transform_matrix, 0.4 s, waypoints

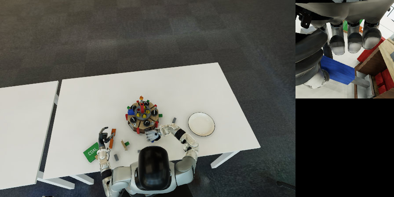R 278 -2 28, 30 10 -95, 32 -95 0, 17, tips -11 -81 134, -12 -111 133, 2 -82 86, 16 -84 82, 28 -86 76. L 297 258 116, 71 -69 15, 70 71 -5, 49, tips 13 67 138, 10 129 135, 17 82 84, 30 83 78, 44 87 71. Camera -136 10 1121, 56 0 -83, -2 -100 -2
right matrix: 0.900 0.318 0.299 0.278 0.301 -0.948 0.103 -0.002 0.317 -0.003 -0.949 0.028; gripper: 0.017; thumb: -0.011 -0.081 0.134; index: -0.012 -0.111 0.133; middle: 0.002 -0.082 0.086; ring: 0.016 -0.084 0.082; little: 0.028 -0.086 0.076
left matrix: 0.066 0.705 0.707 0.297 -0.140 0.708 -0.693 0.258 -0.988 -0.053 0.145 0.116; gripper: 0.049; thumb: 0.013 0.067 0.138; index: 0.010 0.129 0.135; middle: 0.017 0.082 0.084; ring: 0.030 0.083 0.078; little: 0.044 0.087 0.071

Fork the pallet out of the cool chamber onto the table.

right matrix: 0.881 0.317 0.352 0.278 0.290 -0.948 0.128 -0.002 0.374 -0.011 -0.927 0.035; gripper: 0.000
left matrix: 0.066 0.705 0.706 0.297 -0.141 0.707 -0.693 0.258 -0.988 -0.054 0.146 0.116; gripper: 0.048; thumb: 0.013 0.066 0.138
